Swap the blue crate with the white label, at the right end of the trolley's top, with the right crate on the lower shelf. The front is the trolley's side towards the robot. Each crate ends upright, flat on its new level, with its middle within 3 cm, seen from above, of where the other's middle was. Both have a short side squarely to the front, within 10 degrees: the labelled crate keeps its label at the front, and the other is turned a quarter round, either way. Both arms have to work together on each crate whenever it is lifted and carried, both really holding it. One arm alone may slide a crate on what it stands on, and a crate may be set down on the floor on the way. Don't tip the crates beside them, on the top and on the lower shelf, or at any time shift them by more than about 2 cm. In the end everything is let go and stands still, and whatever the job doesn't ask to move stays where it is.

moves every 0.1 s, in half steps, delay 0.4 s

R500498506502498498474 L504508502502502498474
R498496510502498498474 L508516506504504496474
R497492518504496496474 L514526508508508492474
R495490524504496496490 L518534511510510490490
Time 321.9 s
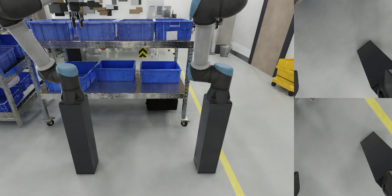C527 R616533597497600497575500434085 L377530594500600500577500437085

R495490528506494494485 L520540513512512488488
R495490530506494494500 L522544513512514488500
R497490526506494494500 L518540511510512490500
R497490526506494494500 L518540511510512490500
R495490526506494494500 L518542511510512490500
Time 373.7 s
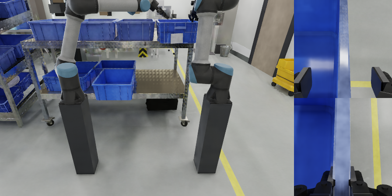C527 R607529691499582557600500501010 L543516621579562500500500400060

L508526496500500506500
L508526496
L506524496
L506524496
L506522496500502504500
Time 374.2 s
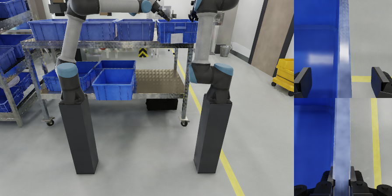C527 R607529691499582557600500501010 L544520621577564500500500400060

L506522496
L506520496
L504518496500500504500
L504516496
L504516496
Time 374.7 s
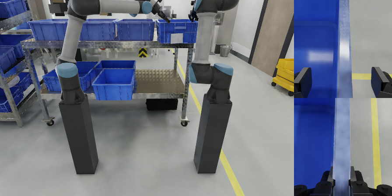C527 R607529691499582557600500501010 L545522621576566500500500400060

L504516496
L504518496
L504518496500500504500
L504516496
L504516496
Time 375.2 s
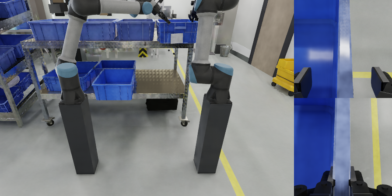C527 R607529691499582557600500501010 L546524621575566500500500400060

L504516496
L504514496
L504516496
L502514496
L502512496500502502460
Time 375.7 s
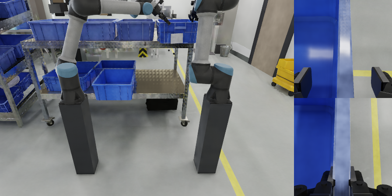C527 R607529691499582557600500501010 L546525621574567500500500400060

L502510496500502502460
L502508496500502502460
L502506496
L502504496500500502460
L502504496500500502469
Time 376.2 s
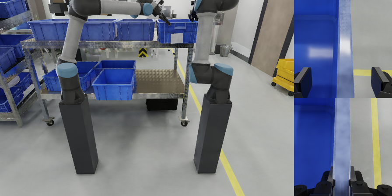C527 R607529691499582557600500501010 L546526621574567500500500400060

L502502496500500502481
L502500498500500500481
L498498498500500500490
L498498498500500500490
L498498498500500500490
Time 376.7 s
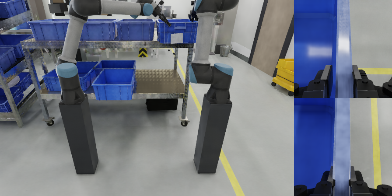C527 R607529691500582557600500501010 L546527620573568499499500400010

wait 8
R500494500 L498490500
R500486500 L498484500
R500464500 L498462500
R500442500 L500440500
R500446500 L500442500
R500456502 L500450500
R500470502 L500466500
R500482502 L500476502
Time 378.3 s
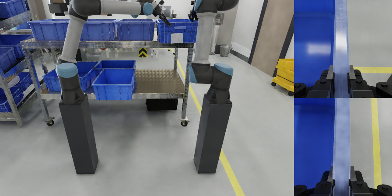C527 R607528691499582557600500501010 L546527620573569499499500400010

R500488502 L500484502
R500492502 L500490502
R500494502 L500494502
hold
hold
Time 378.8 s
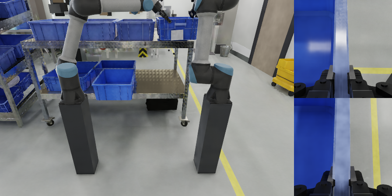C527 R607522691499582557600500501010 L546521620572569499499500400010

hold
hold
R500504500 L498504500
R500504500 L498506500
R500504500 L498506500
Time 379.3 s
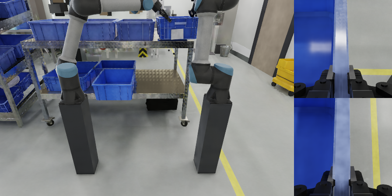C527 R607521691500582557600500501010 L546519620573568499499500400010

R500504500 L498506500
R500504500 L500504500
hold
hold
hold
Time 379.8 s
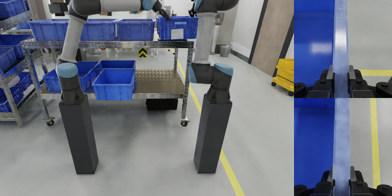C527 R607521691500582557600500501010 L546519620573568500499500400010

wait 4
R504498494 L504500492
R506498486 L506500484
R511496476 L509500474
R513494464 L513498464
R515492458 L515496456
R517490452 L515496452
R517488450 L517496450
R517488454 L515496454
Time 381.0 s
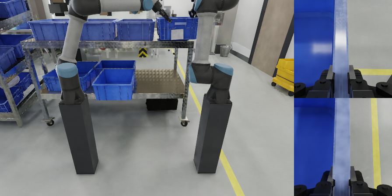C527 R607522690499583557600500501010 L546520619573568499499500400011

R517488454 L515496454
R515488454 L515496452
R515488452 L515496450
R515488450 L516496448
R516488448 L516496448
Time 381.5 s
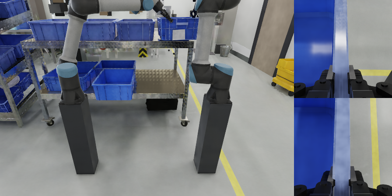C527 R609522683499583556600500501010 L549520612573569499499500400011

R516490448 L516496448
R516490448 L516496446
R516490448 L516496448
R516490448 L514496446
R514490448 L514496446500498500490
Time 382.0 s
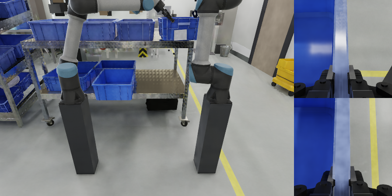C527 R611522676499582557600500501010 L551519605573568500499500400011

R514490448 L514496446
R514490448 L514496446
R514490448 L514496446
R514492448 L514496446
R514492448 L514496446
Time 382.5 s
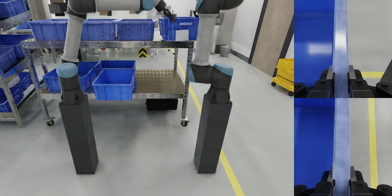C527 R613521669499582557600500501010 L552519598573569500500500400011

R512492448 L512496446
R512492448500498498490 L512496446
R510492448 L512496446
R510492448 L512496446
R510492448 L510496446
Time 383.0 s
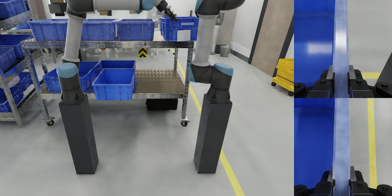C527 R614521663499582557600500501010 L554519592573569500500500400011

R510492448 L510496446
R510492448 L510496446
R510492448 L510496446
R510492448 L510496446500498498490
R508492448 L510496446
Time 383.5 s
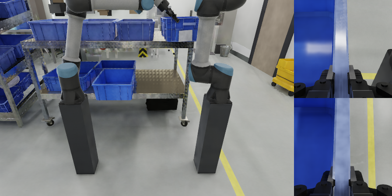C527 R616520655499582557600500502010 L556518584573569500500500400011

R506492448 L508496446
R506492448 L508494446
R506492448 L506494446
R506494448 L506494446
R506494448502498500490 L506494446
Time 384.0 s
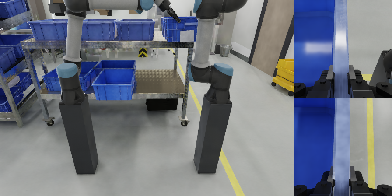C527 R617519648499582557600500502010 L557518576573568501501500400011

R506494448 L508494446
R506494448 L508494446
R504494448 L506494446
R502494448 L506494446
R501494450 L504494446500498500490
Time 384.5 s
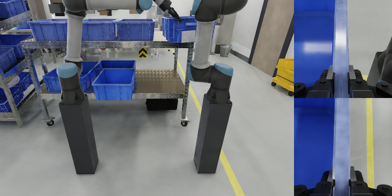C527 R617519641499582557600500502010 L558517569573568501501500400011

R499494450 L504492446
R499494450 L504492446
R500494448 L504494446
R500494448 L504494446
R500494448500498500490 L502496446
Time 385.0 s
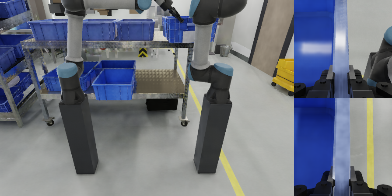C527 R618518634499582557600500503010 L558517562573568501501500400010

R499494450 L502496446
R497496450 L500496446
R495496450 L500496446500498500490
R495496450 L498498446
R493496450 L498498446
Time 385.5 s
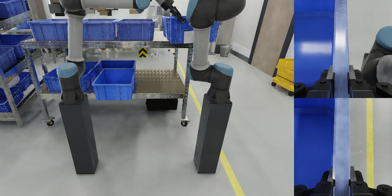C527 R618518626498582558600500503010 L559516554573569502502500400010

R493496450 L498498446
R494498448 L496498446
R493498450498498500490 L498498446
R491500450 L494500448
R487500450 L492502448500498500490
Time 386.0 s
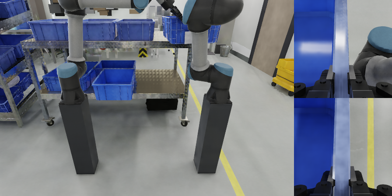C527 R617517620498582558600500504010 L559516547573569502503500400010

R485502452 L488504448
R483502451 L486504448
R483504451 L486504448
R483504451 L486504448
R483504451 L486506448
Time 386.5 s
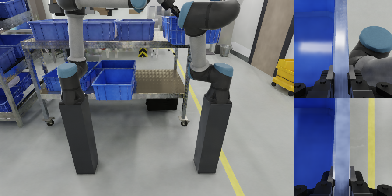C527 R616517612498582557600500505010 L558515539573569503503500400010

R487504462 L489504460
R481506465 L483506461
R477508467 L479508465
R473510467 L475510463
R469512465 L471512463
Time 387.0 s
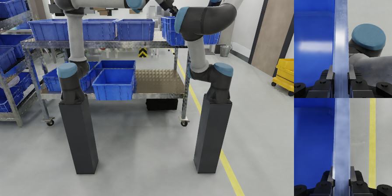C527 R613518605497582557600500505010 L555516532573569503504500400011

R467512463 L469514461
R473510471 L475510469
R471512475 L473512475
R469514481 L469514479
R462516483 L464518483
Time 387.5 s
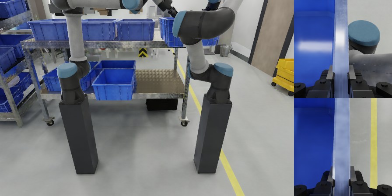C527 R610519601497582557600500505010 L552517528573569503504500400011

R458518485 L460520485
R456518487 L456520485
R462516489 L462518487
R464516491 L462518491
R464518495 L462520495
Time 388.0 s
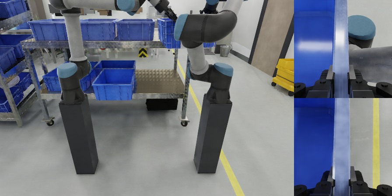C527 R606521598497582557600500505010 L548519525573569503504500400011

R462520497 L460522497
R460522499 L460522499
R460522501 L458524499
R458522501 L458524501
R458522501 L456524501
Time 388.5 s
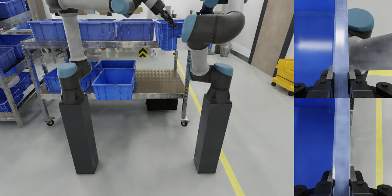C527 R599524597497582557600500505010 L541522524573569503504500400011

R460522501 L458522501
R462524501 L460524501
R462526501 L460526501500502498490
R462528501 L462528501
R462530501 L462528501
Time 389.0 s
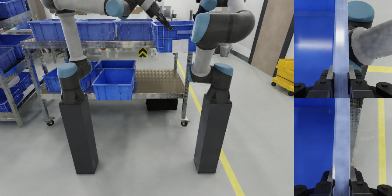C527 R593527597497582557600500505010 L535526524573569503504500400011

R462530501 L460530501
R462530501500502500490 L460530501
R464530501 L460528501
R464530501 L462528501
R466532501 L464530501
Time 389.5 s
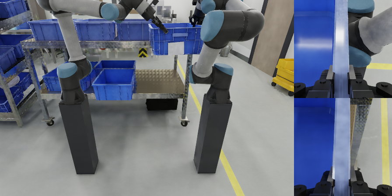C527 R588531597497582557600500505010 L529530524573568502503500400011

R468534501 L466532501
R468536499 L466534501
R470536499 L468536499
R470536499 L468536499
R470536499 L468536499500502500490
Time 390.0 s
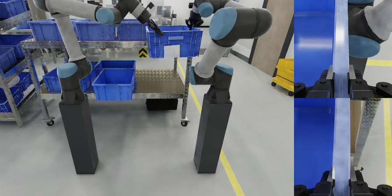C527 R583535597498582557600500504011 L523534525573568502503500400011

R470538499 L468536499
R470538499 L468536501
R474540499502502500490 L470540499
R476540499 L474542499
R478542499 L476542499
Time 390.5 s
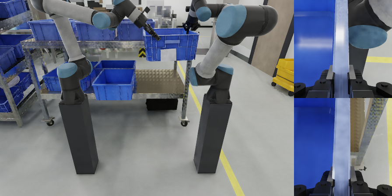C527 R578541597498582557600500504011 L518539525573568502503500400011

R480542499 L478544499
R480544497 L478544497
R480544497 L478544497
R480544497 L478544497
R480542497 L478544499
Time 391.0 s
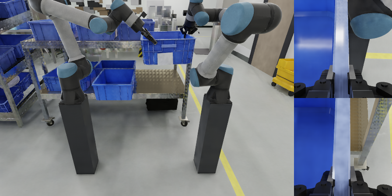C527 R574547597498582557600500503011 L514545525573569502502500400011

R484544500 L482544499
R486544500 L484546500
R488546500500502498490 L486546500
R490546500 L488548500
R492548500 L490548500500502498490
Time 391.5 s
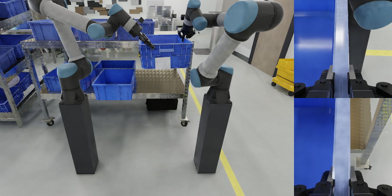C527 R571554597498582557600500503011 L511552525573569502502500400011

R492548500 L490550500
R492548500 L492550498
R492548500 L492550498
R494548500 L494550500
R496548500 L496550500
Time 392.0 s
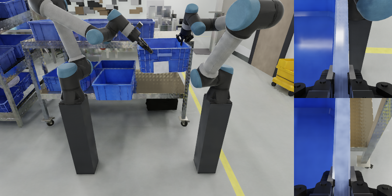C527 R569560596499582557600500503010 L508559525573568501502500400011

R498548500 L498550500
R500548500 L500550500
R502548500 L500552500
R502548500 L500552500
R502550500 L500552500
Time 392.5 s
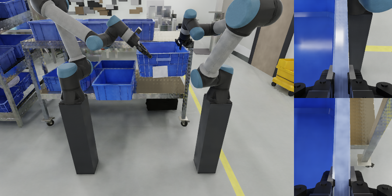C527 R567568596499582557600500502010 L507566525573568501501500400011

R502548500 L500552500
R502548502 L502550502
R504548506 L502550506
R504548510 L502550508
R504548512 L504550512
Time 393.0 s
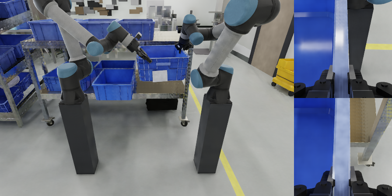C527 R567575596499582557600500502010 L507573525573568501501500400011

R504548512 L504550512
R506548512 L504550514
R506546512 L504550514
R504538510 L502542512
R504536516 L502540516
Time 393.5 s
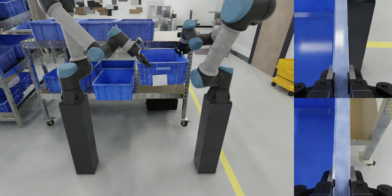C527 R568583597499582557600500502010 L507581526573568501501500400011

R503536520 L501540520
R503538524 L501540524
R503538526 L501542528
R503540528 L501544530
R503540530 L501544530
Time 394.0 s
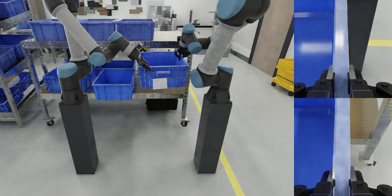C527 R568590599499582557600500502010 L508588528573568501501500400011

R503540530 L501544530
R503538528 L501542530
R501536530 L501538532
R501534532 L501536534
R501532536 L501536536
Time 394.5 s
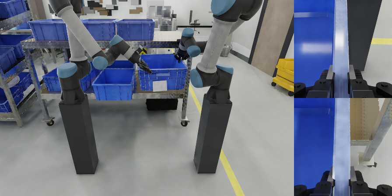C527 R568596603499582557600500502010 L508594532573568501501500400011

R501532538 L499536538
R501530540 L501534540
R501530542 L501534542
R501528542 L501534542
R501528542 L501532542
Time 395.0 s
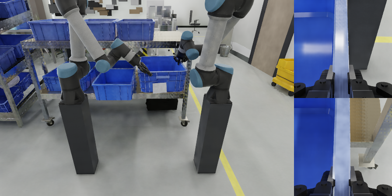C527 R568601607499582557600499502010 L508598536573568500500500400011

R501526542 L501532542
R501526544 L501530542
R501526544 L503530542
R501526546 L503530542
R501526546 L503530544
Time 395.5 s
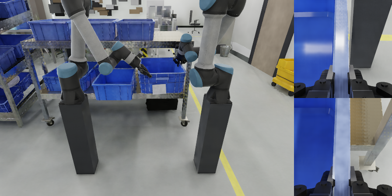C527 R568606613499582557600500502010 L508604542573568500500500400011

R501526546 L503530544
R501526546 L503530544
R501524546 L503530544
R501526544 L503530542
R501526544 L503530542
